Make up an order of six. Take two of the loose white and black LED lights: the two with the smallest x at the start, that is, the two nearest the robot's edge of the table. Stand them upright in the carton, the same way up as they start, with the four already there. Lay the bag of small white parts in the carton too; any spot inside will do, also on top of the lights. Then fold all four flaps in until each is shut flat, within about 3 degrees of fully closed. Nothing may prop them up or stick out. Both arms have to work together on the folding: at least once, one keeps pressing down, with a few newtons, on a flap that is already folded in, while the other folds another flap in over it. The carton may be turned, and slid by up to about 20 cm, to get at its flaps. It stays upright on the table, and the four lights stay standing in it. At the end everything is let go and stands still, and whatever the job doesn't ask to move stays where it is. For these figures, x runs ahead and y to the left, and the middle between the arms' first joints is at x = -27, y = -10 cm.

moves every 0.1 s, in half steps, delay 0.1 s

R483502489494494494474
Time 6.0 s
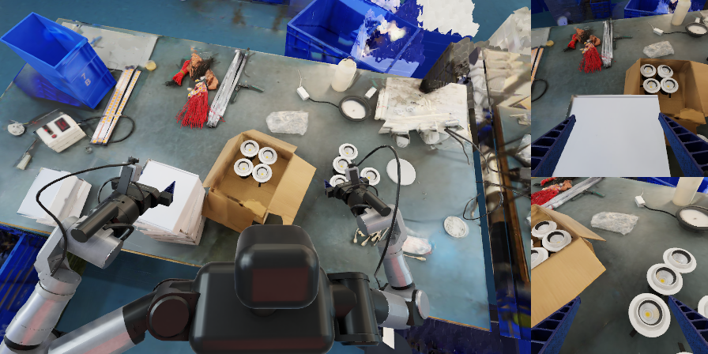C567 R576751358476557579596501529104e610726244 L424691330522557580595505470104e385665217

R467504478488490491474
R450502470483486487486
R444504465481484485500
R440502465481482483500
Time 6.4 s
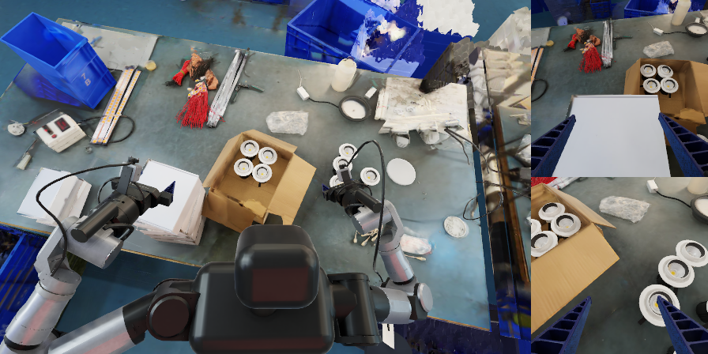C567 R569753353475567570593497536078e611723249 L424691330522557580595505470104e385665217

R442502465479482483500
R440502465479480485500
R442502465479482485500
R444504463479482483500
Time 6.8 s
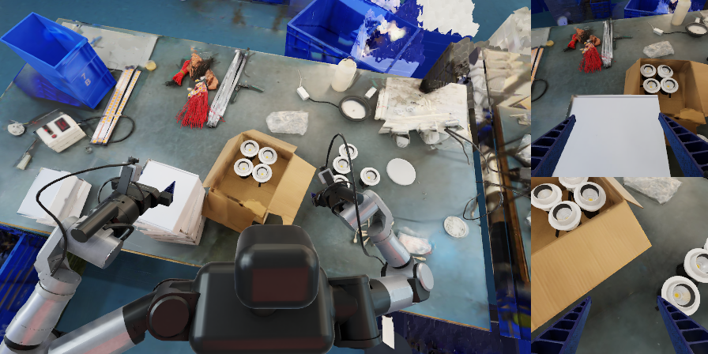C567 R557754345476580555587493548078e612719263 L424691330522557580595505470104e385665217

R442502465479480483500
R442502465479480483500
R442504465479482483500e474456583
R442504465479482485500e472450580
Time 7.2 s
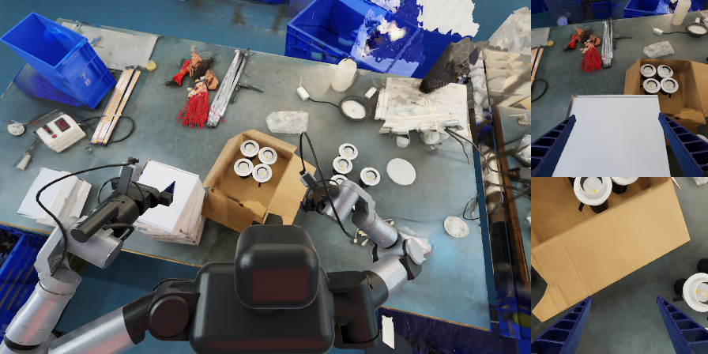C567 R546755337480590538579492561078e606715279 L424691330522557580595505470104e385665217

R450504467481482483500
R446506465481484485500
R442508465481486485500e443472563
R444508465483486487500e447464559
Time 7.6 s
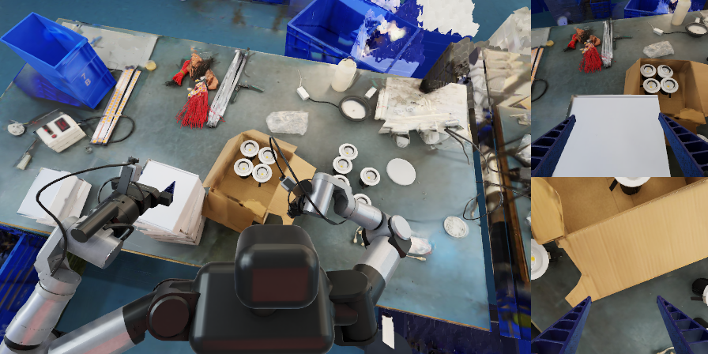C567 R534756329487597522570493571078e596709294 L424691330522557580595505470104e385665217

R446508467485486487500
R446510465485488489500
R446510465488490491500e440478537
R446510465490492491500e444472535
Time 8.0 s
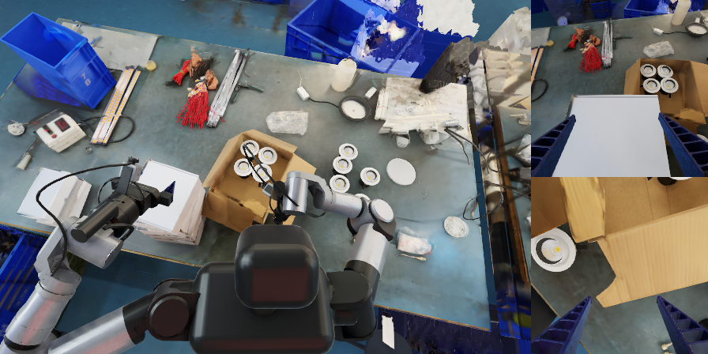C567 R523758321493599510563496577078e584705303 L424691330522557580595505470104e385665217

R446510467491492490500
R446512465492492492500
R448514465492494494500e445482519
R446516465494496496500e449472519
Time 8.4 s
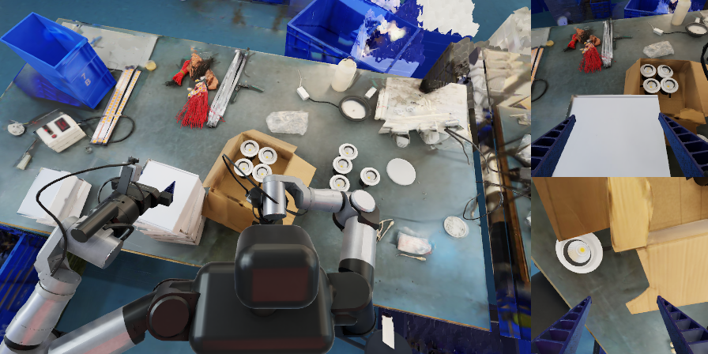C567 R511761313499600503559498581078e571703309 L424691330522557580595505470104e385665217

R452514470498496496500
R471508479
R475508483
R473508483498500498500e475468511
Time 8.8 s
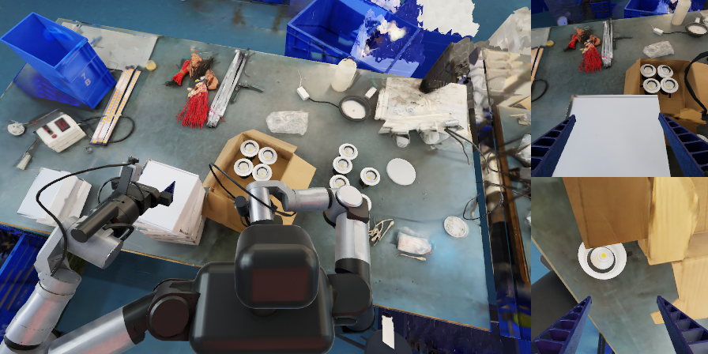C567 R503763308500600501557499582078e563699311 L424691330522557580595505470104e385665217

R473508483e475456513
R482506495
R490506493
R490504493
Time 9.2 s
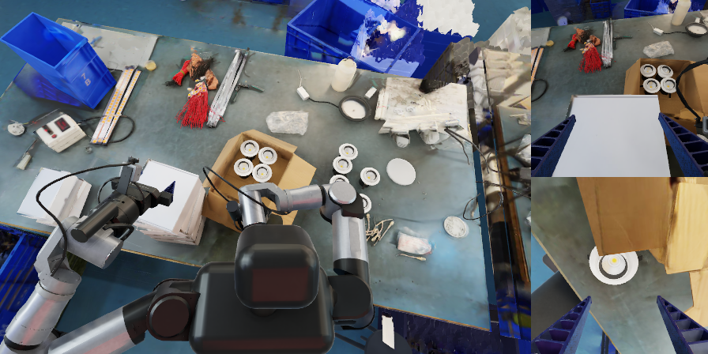C567 R498764305501600500557499583078e558694313 L424691330522557580595505470104e385665217

R488504495e488464507
R488504493e486458509
R494502500
R492504494
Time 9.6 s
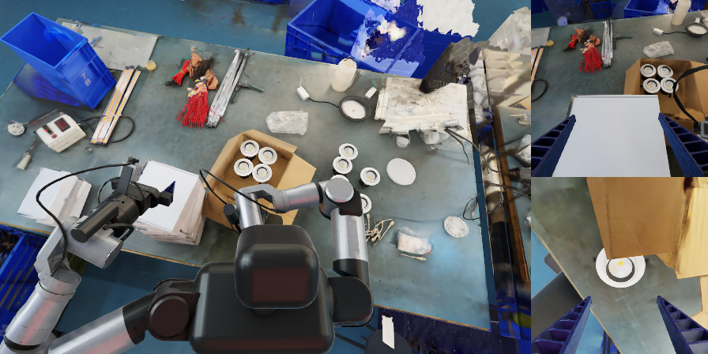C567 R496765303501600500556499583078e555690313 L424691330522557580595505470104e385665217

R490504493
R494502496e492486502
Re496484502
hold
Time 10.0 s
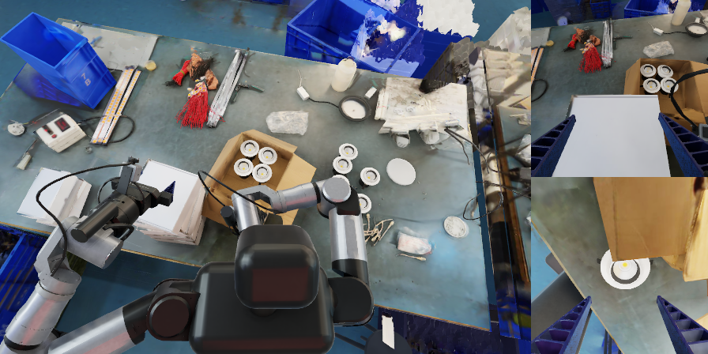C567 R494766302501600500556500583078e554689313 L424691330522557580595505470104e385665217

hold
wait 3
R500522502
R500542502
R504552498
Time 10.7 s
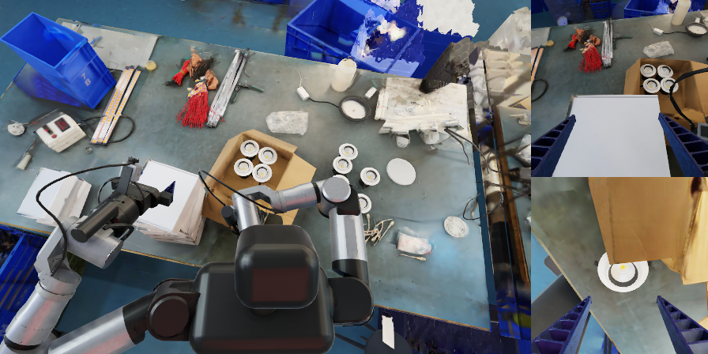C567 R494768303501600500557499582078e554690313 L424691330522557580595505470104e385665217

R502546498
R500536498
R500530496
R500526496
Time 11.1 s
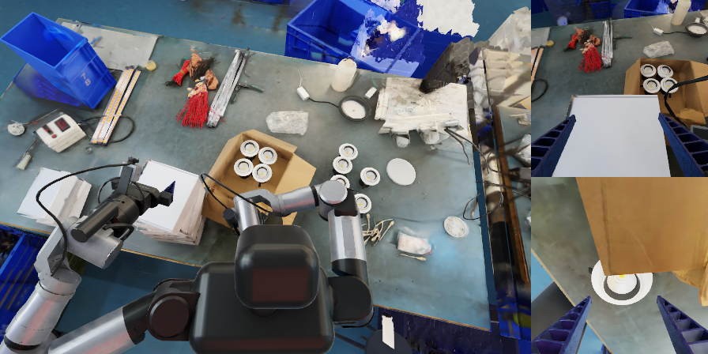C567 R495777303501600500557499582078e554694313 L424691330522557580595505470104e385665217

R500522498
R498512498
R498510496
R498514496
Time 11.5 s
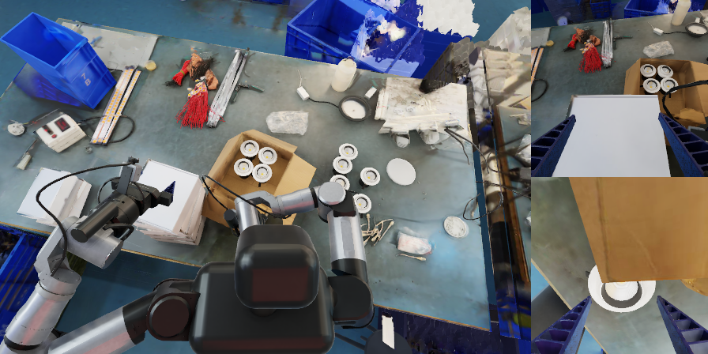C567 R495780303501600500557499582078e554696312 L424691330522557580595505470104e385665217

R500516498
R500514498
R498512498
R498508496500498500460
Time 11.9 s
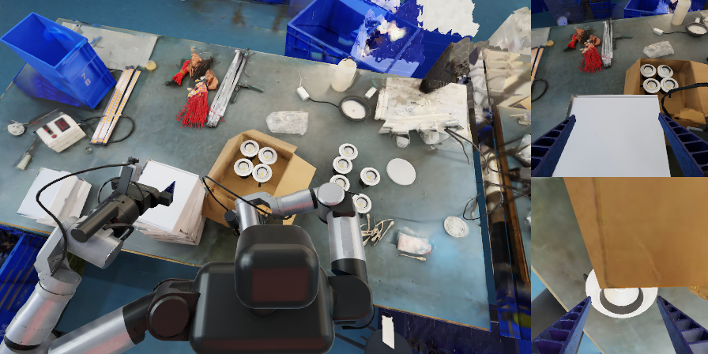C567 R495783303501600500557499582078e554697312 L424691330522557580595505470104e385665217

R498504496500498500460
R498502496500498500460
R500500498500498500460
R500500498500500500460
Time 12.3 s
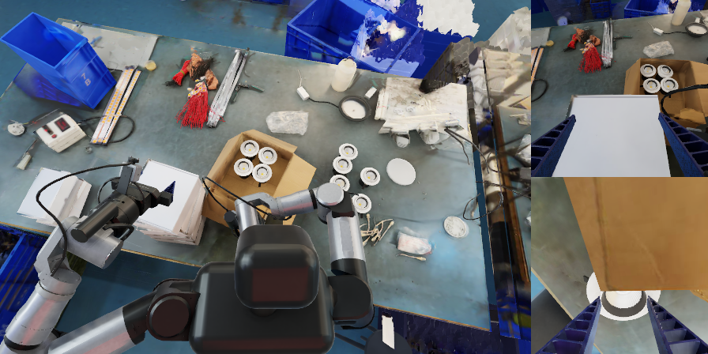C567 R495783303501600500557499582054e553698312 L424691330522557580595505470104e385665217

R500500498500500500460
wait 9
R510492493
R519484487
R529482482
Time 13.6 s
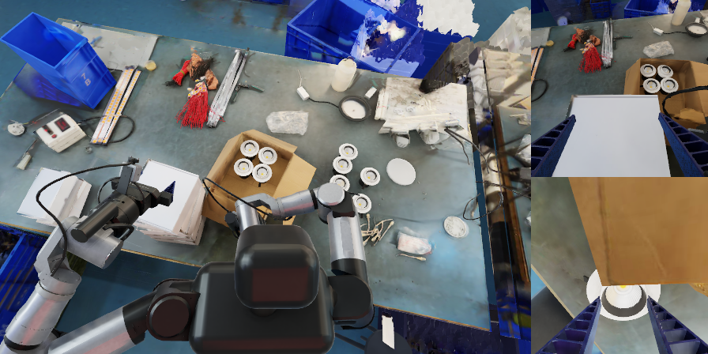C567 R496783302502600500557499582054e555697312 L424691330522557580595505470104e385665217

R537482478
R525462485
R510442495
R496430504
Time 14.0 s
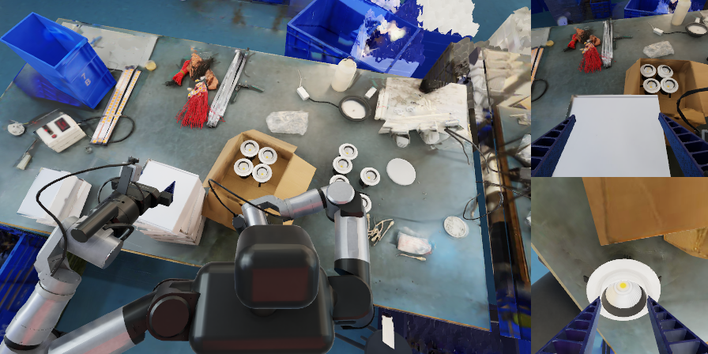C567 R502777298502600499557499582054e560694313 L424691330522557580595505470104e385665217

R498430504
R496430504
R496430506
R496428506502508502490
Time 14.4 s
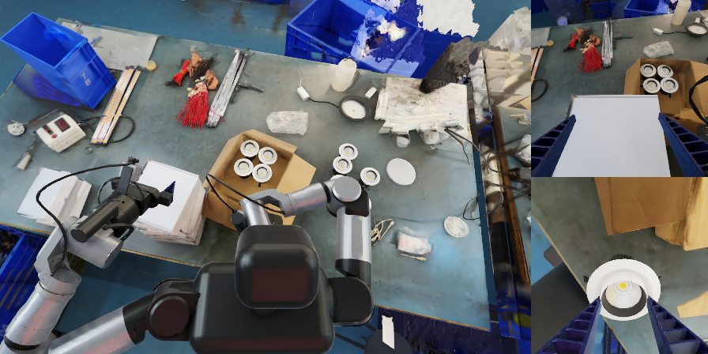C567 R502763298502600499556499583054e560686314 L424691330522557580595505470104e385665217

R496428506502516502490
R495432514502520502490e504436500
R493436522502524502490e506432498
R492458548502520502490
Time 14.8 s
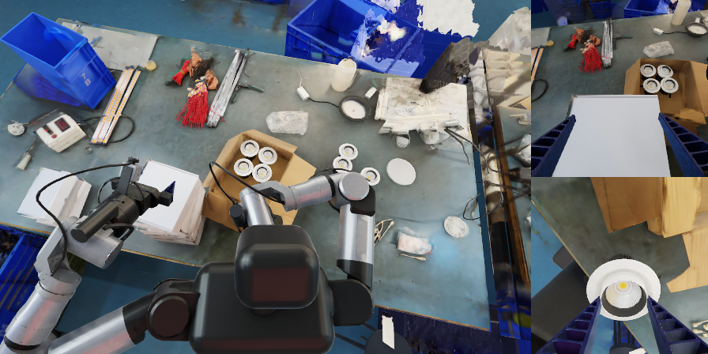C567 R502749299502600499566500575054e561677314 L424691330522557580595505470104e385665217

R489480565502512502490
R492492573502510500490
R490496571502508502490
R489498569502508502490e492482498
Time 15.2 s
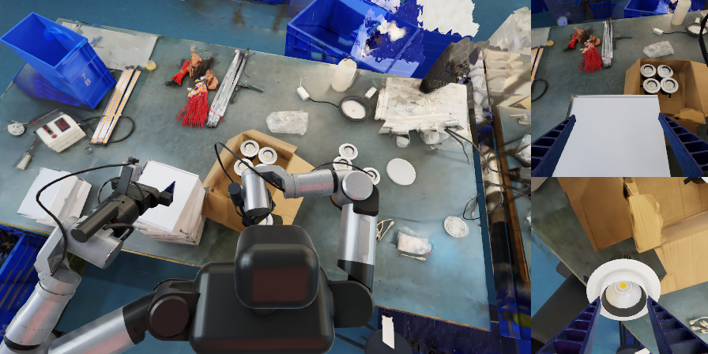C567 R501745311501600500572499569054e561673314 L424691330522557580595505470104e385665217

R489498569502508500490e486480499
R490498573502508500490
R490498571502508502490
R492498573502508502490
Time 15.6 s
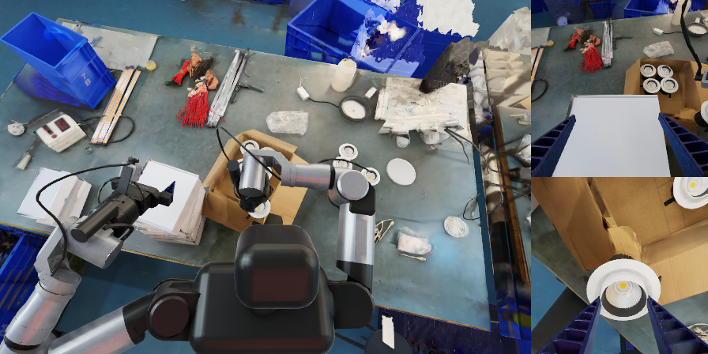C567 R499745325500600501575499566054e558671314 L424691330522557580595505470104e385665217

R490498571502508502490
R490498571502508500490
R492496571502508500490
R492498571502508502490
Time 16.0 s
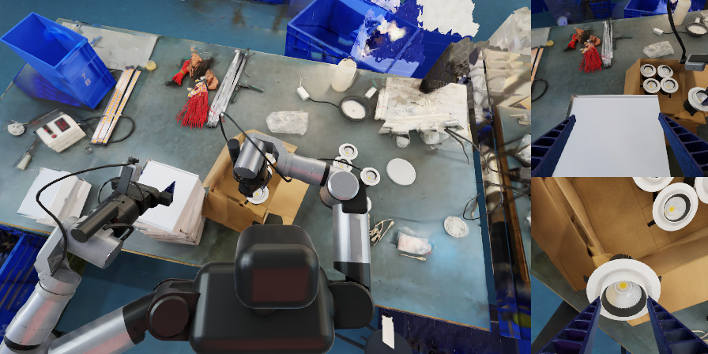C567 R497745339500600501578499563054e552673313 L424691330522557580595505470104e385665217

R492502571502508502490
R493524558502508500490
R494544544502506500490
R499560524
